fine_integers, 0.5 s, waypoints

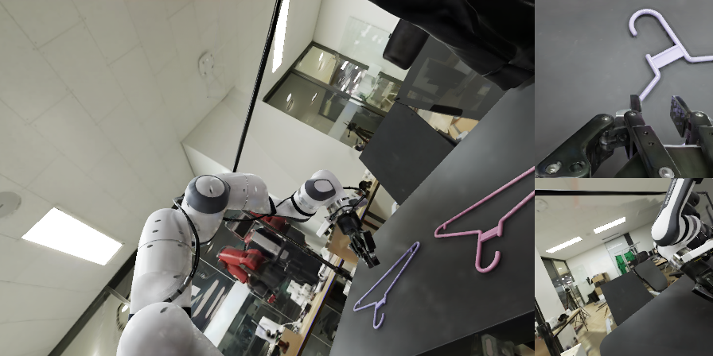R 535 145 78, -57 14 -81, 29 96 -3, 34. Camera -53 -562 327, 68 71 19, 48 -23 -85
53535,14524,7810,-3772,-24831,-791,3410

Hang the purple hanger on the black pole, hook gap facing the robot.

54774,9125,8574,-11403,-23040,-3588,3414
